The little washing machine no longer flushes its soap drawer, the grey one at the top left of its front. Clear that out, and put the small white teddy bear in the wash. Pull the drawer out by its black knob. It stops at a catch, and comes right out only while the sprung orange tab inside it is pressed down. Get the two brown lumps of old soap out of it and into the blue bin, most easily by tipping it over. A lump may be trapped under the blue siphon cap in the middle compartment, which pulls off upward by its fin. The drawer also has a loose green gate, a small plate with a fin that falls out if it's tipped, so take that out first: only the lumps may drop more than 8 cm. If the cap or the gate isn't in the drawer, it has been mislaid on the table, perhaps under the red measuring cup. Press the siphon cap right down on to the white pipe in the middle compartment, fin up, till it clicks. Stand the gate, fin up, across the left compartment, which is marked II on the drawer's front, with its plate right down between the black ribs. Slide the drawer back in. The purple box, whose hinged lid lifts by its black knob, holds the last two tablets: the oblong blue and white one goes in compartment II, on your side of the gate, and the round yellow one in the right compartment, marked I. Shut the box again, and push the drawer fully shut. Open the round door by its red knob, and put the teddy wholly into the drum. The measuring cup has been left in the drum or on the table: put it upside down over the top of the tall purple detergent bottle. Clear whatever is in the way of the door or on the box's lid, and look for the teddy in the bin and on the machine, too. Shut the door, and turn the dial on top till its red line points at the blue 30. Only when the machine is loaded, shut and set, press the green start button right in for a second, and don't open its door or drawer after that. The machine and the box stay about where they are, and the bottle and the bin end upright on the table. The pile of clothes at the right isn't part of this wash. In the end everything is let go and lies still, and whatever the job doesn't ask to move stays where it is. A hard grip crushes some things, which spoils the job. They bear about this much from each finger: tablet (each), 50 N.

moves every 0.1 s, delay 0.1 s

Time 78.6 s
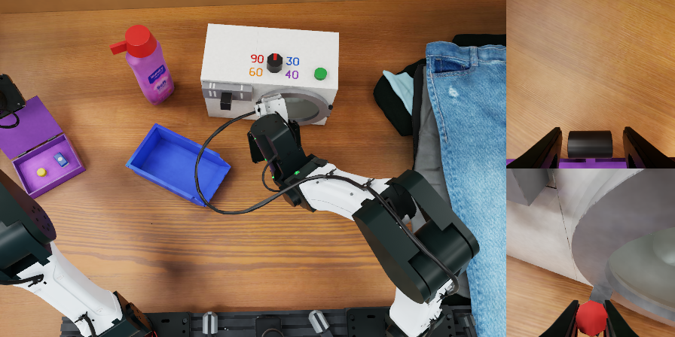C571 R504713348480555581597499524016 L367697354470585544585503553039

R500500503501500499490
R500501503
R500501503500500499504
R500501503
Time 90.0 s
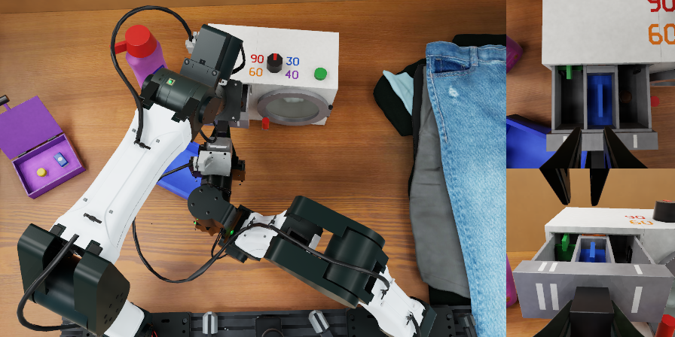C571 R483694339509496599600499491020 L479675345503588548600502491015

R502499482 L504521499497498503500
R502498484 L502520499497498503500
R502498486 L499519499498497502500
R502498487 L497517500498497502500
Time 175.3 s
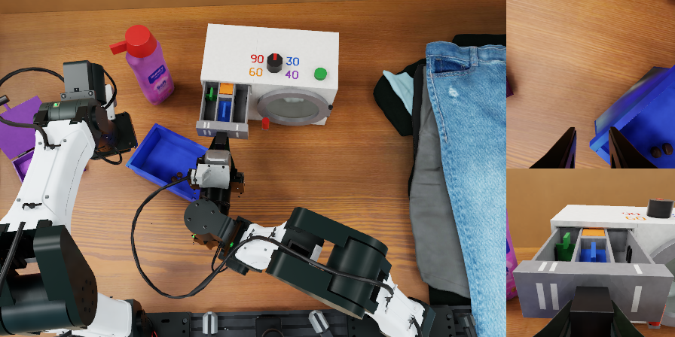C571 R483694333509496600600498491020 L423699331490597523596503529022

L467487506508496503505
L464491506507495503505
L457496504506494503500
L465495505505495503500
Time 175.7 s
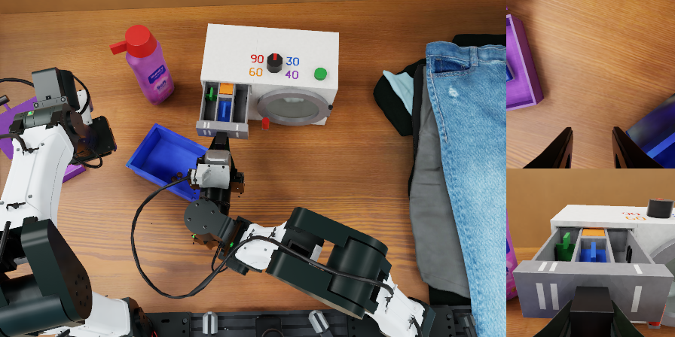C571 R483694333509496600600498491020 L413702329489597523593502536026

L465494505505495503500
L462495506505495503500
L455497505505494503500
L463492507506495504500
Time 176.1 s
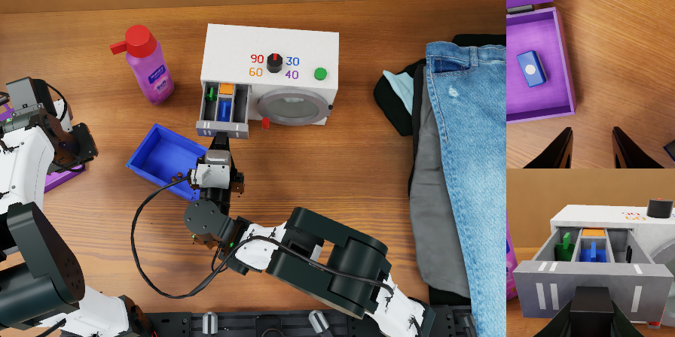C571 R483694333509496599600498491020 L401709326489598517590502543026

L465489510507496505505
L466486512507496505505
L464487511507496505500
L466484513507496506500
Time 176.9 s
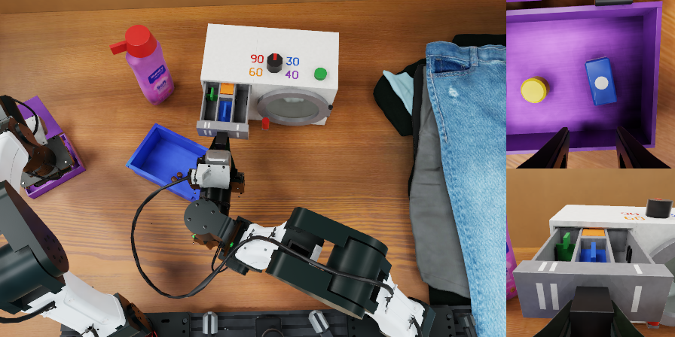C571 R483694333510496599600498490020 L391715323490598514587502549030

L476477517508498506500
L475477516508498507500
L475477516508498507500
L476476516508498507500
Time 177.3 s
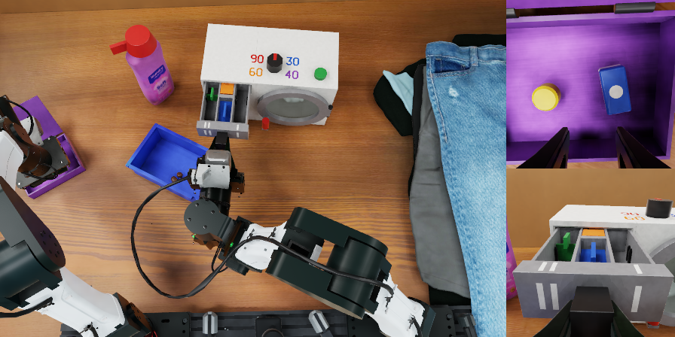C571 R483694333510496599600498490020 L389717322490599513586502550030

L478475517509498507500
L480473518509499507500
L481473518509499507500
L482473518509499507500
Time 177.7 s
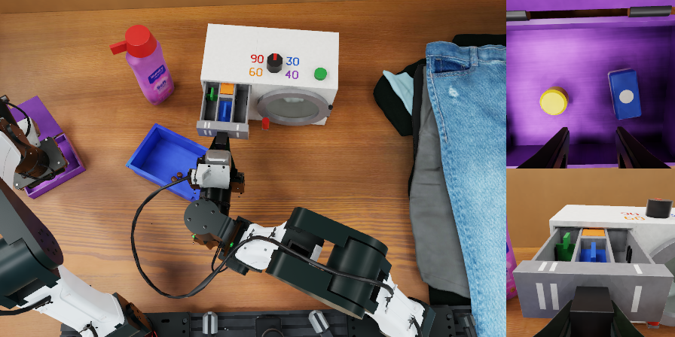C571 R483694333510496599600498490020 L387717323489598514586502551030

L482474517509499507500
L482474517509499507500
L486477513507499506500
L491482508505500504500
L495486504503500503500
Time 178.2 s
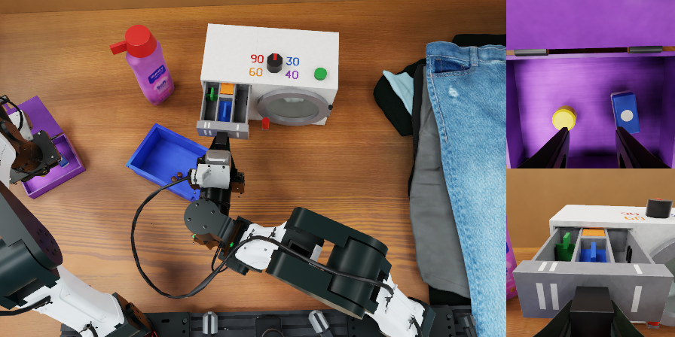C571 R483694333510496599600498490020 L384714326486597518586503551030

L496488503502500503500
L497491502502500502500
L499495500
hold
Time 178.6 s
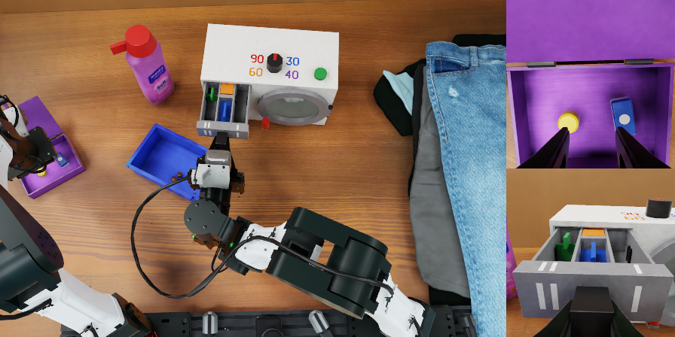C571 R483694333510496599600498490020 L383711327484597521586503551030

hold
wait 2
L506505502499495500500
L512508505499490500500
L516513506499487500500
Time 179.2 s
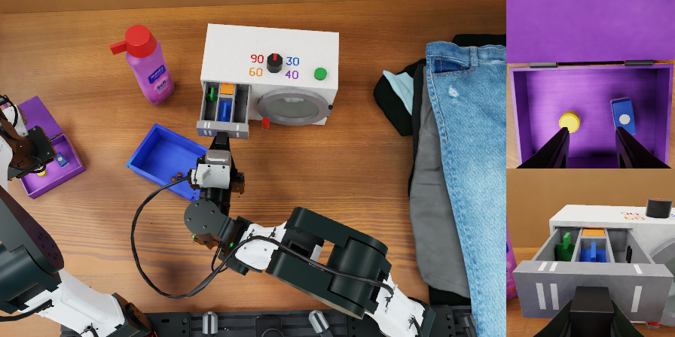C571 R483694333510496599600498490020 L384710328482596521583504555030

L520517506499486499500
L520521501498487498500
L514523496496490498500
L510524494496493498500
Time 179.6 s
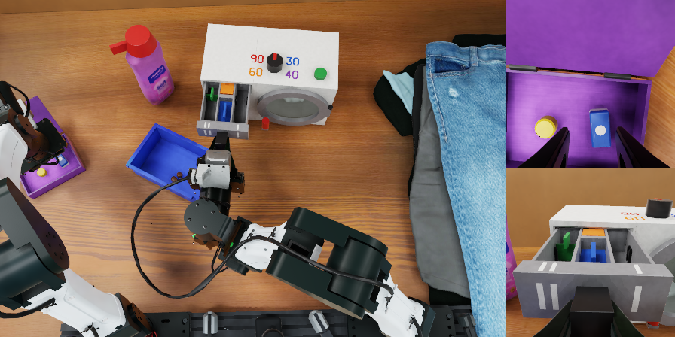C571 R483694333510496599600498490020 L387711331479595522578503562030

L508525493495496498500
L509526492495497498500
L509528492494498497500
L510530492494499497500
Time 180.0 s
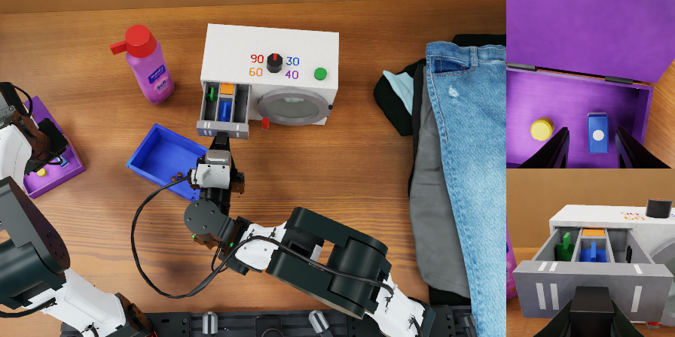C571 R483694333510496599600498490020 L387712331478595523576502565030

L510530492494500497500
L510529491493500497500
L510526491493500497500
L510524492494500497500
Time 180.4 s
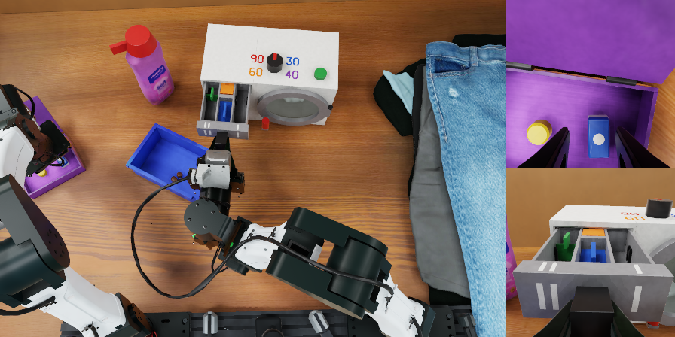C571 R483694333510496599600498490020 L387714331478595522576502565030

L510523492494500497500
L510523492494500497500
L510523492494500497500
L508519493495500497500
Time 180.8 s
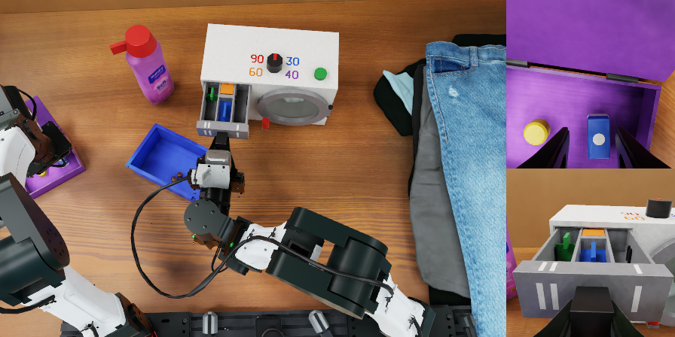C571 R483694333510496599600498490020 L388717330479596520576503565030

L505511496497499499500
L501503499
hold
hold
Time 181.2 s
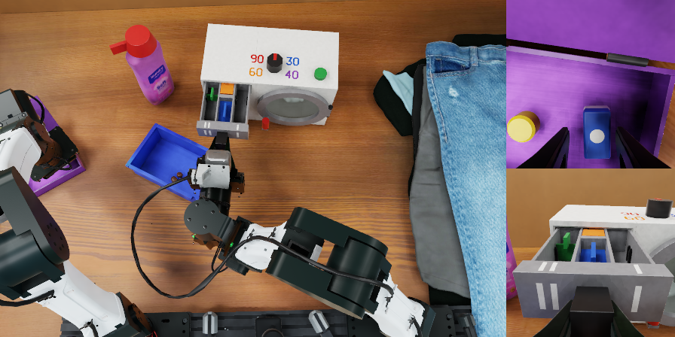C571 R483694333510496599600498490020 L389720329480596517576504565030

hold
L500501500500500500495
L500501500500500500495
L500501499500500500492
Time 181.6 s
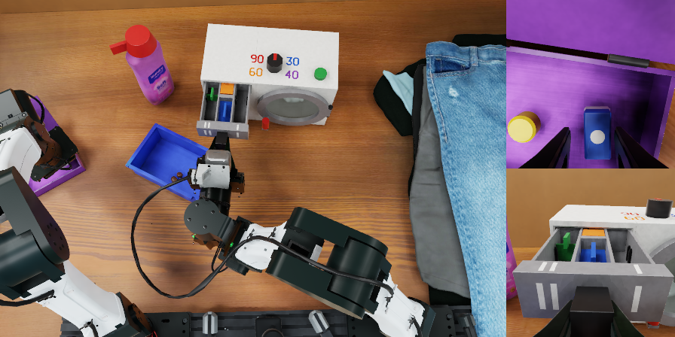C571 R483694333510496599600498490020 L389720329480596518575504565025

L500500499499500500492
L500500500499500500492
L500500500500500500492
L500499500500500500493
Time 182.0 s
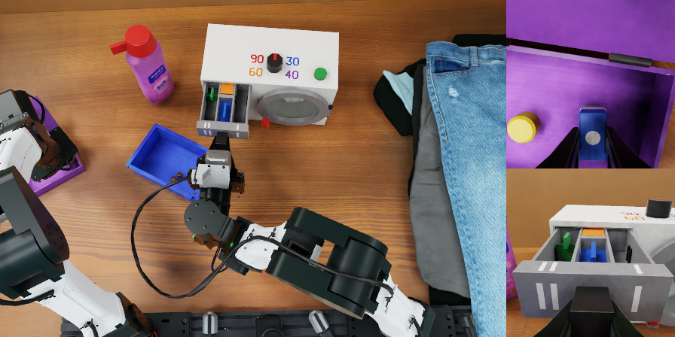C571 R483694333510496599600498490020 L389720329480596517575504566016

L500499500500500499494
L500499500500500499495
L500499501500500500495
L500499501500500500506
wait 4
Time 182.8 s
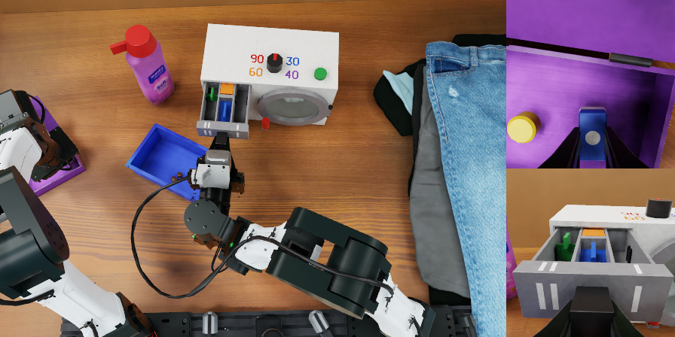C571 R483694333510496599600498490020 L389720329480596517575504566016

hold
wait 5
L500493501
L500486501
L499471502
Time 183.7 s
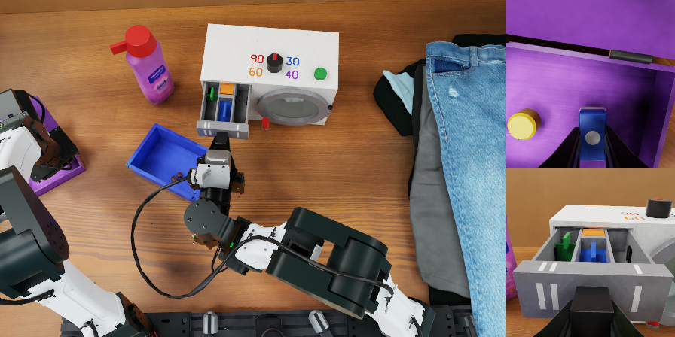C571 R483694333510496599600498490020 L390719328481597515575505565016

L498457503
L504444507505503502500
L510434510507505503500
L527436513508510503500
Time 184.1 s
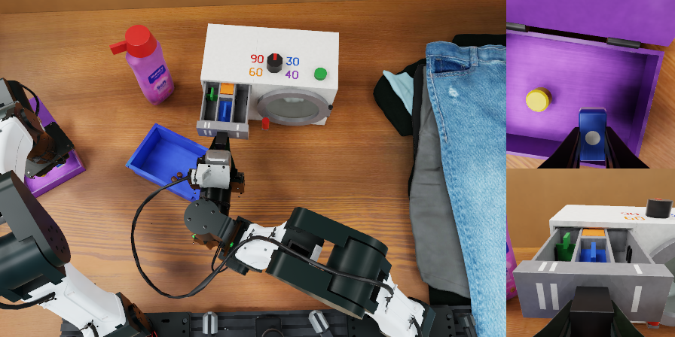C571 R483694333510496599600498490020 L393706328483598512577506563016

L540442514507514503500
L545456512506515502500
L543466510506513501500
L539472508505512501500
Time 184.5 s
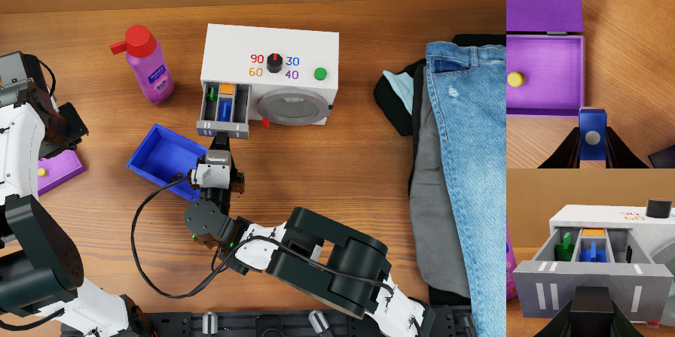C571 R483694333510496599600498490020 L406696332484597516585505552016

L528476505505508501500
L528475506506508501500
L532474505505509500500
L538472507505510500500
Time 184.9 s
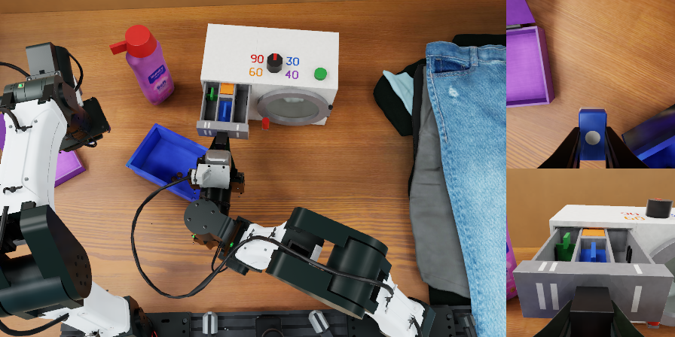C571 R483694333510496599600498490020 L417693334486598517591506542016

L530475506506508500500
L529475506506507500500
L532474505505508500500
L539473506506510500500
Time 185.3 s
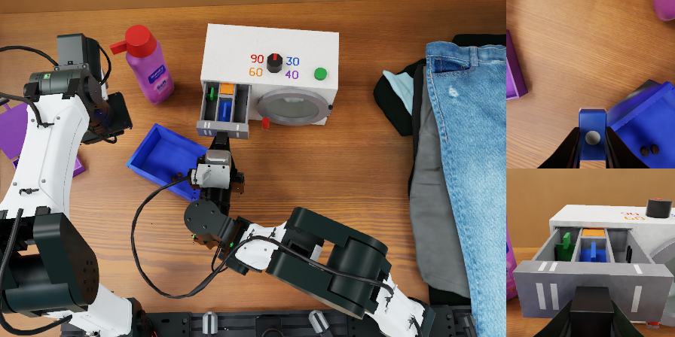C571 R483694333510496599600498490020 L428690336488598518595505531016

L530477505506507500500
L528478504505507500500
L531477504504507500500
L537476507504509500500
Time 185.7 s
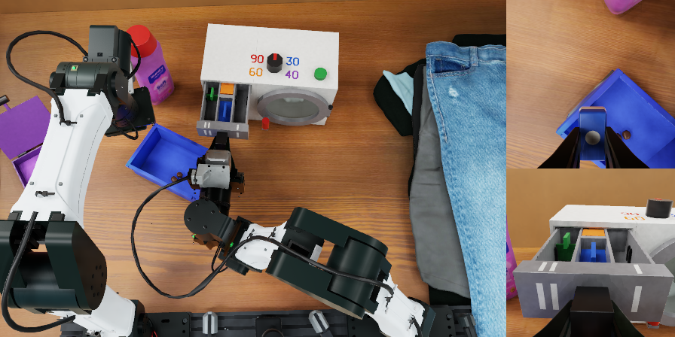C571 R483694333510496599600498490020 L440685338491597521598505521016

L529482506504507500500
L528487506502507500500
L530490504500508500500
L537489506501510500500
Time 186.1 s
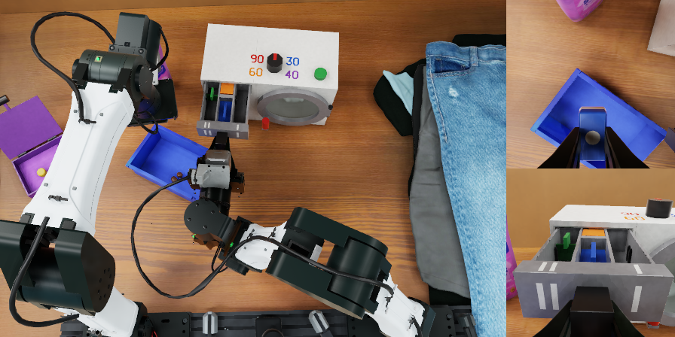C571 R483694333510496599600498490020 L453679341494597524599504509016

L529490505502507500500
L526493505501506500500
L523496504501506500500
L523498505501506500500
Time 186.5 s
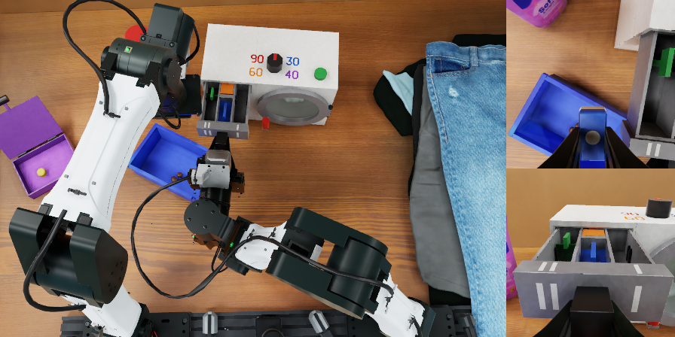C571 R483694333510496599600498490020 L462677342496597525600504502016

L520498503501505500500
L516497503501504500500
L511497502501503500500
L509498502
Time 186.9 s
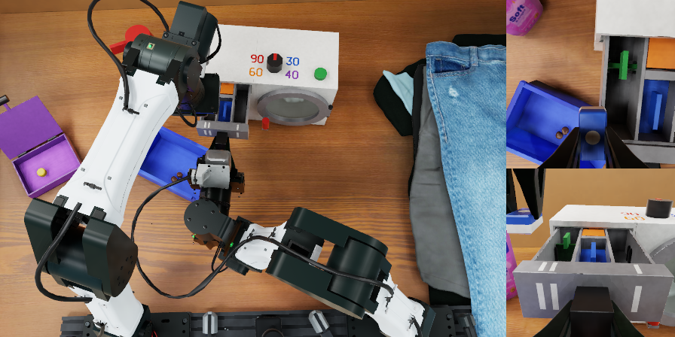C571 R483694333510496599600498490020 L469677343497597526600504496016

L508499502500502500500
L508500502500502500500
L507501502501502500500
L508501501501503500500
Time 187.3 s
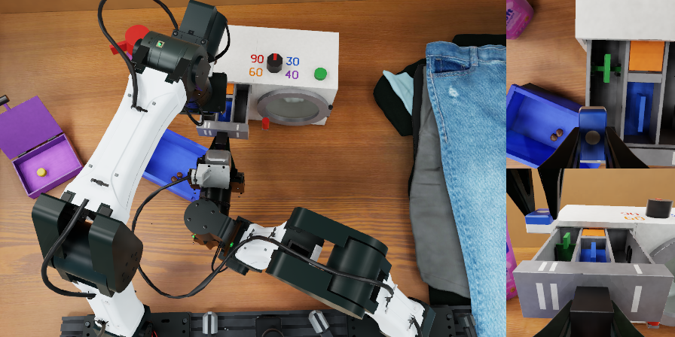C571 R483694333510496599600498490020 L471678344498597525600504494016

L507500502
L504500502
L502499503
L501498503
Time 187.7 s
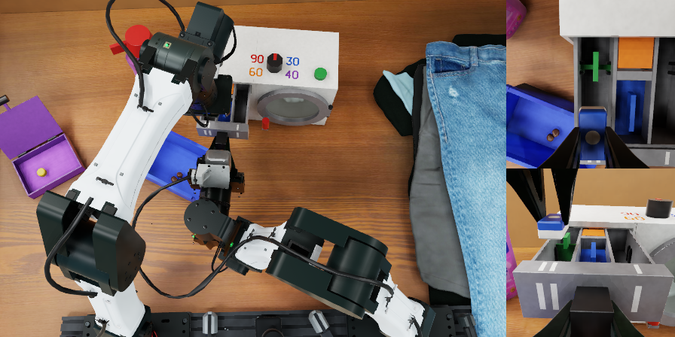C571 R483694333510496599600498490020 L473679344498597525600504492016

L501497503
L501497503
L501498503
L501499502
hold
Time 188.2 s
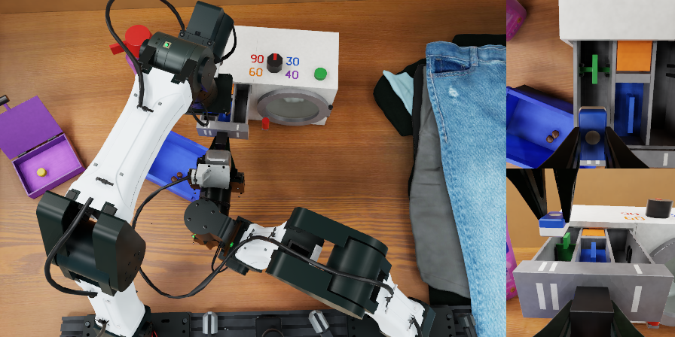C571 R483694333510496599600498490020 L473678344498597526600504492016

hold
hold
L500503500
L501507499
L500511498
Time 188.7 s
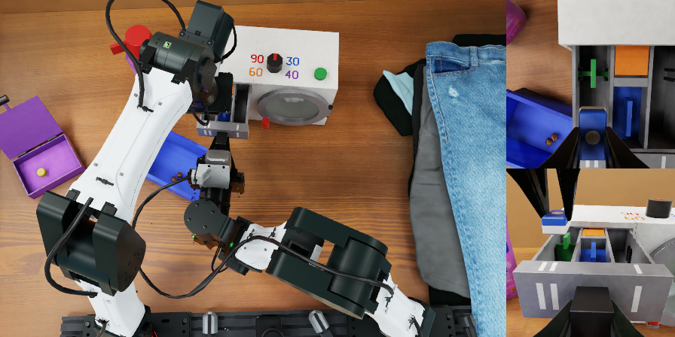C571 R483694333510496599600498490020 L474678346499596528600503492016

L498515494
L497514493497500501500
L497513493
L497512494
